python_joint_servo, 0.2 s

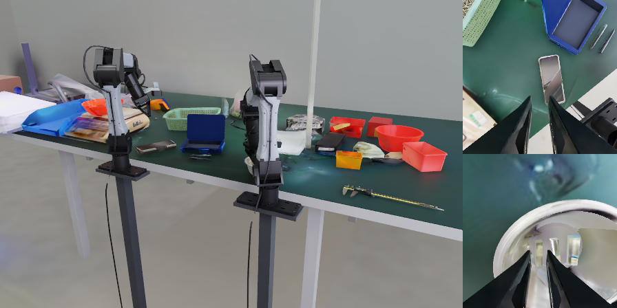R joints 36 95 55 -47 9 72, 243 -170 29, 13 -11 -99, -60 -80 1, 26. L joints 28 84 73 -72 20 67, 269 390 164, 27 -24 -93, -64 -77 1, 28. Camera -938 -675 559, 83 44 -36, 46 -89 -1
right.servo_j([0.622, 1.660, 0.956, -0.826, 0.163, 1.261])
right.gripper.move(0.026)
left.servo_j([0.491, 1.462, 1.280, -1.254, 0.348, 1.162])
left.gripper.move(0.028)

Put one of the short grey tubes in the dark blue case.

right.servo_j([0.620, 1.679, 0.939, -0.793, 0.159, 1.246])
right.gripper.move(0.025)
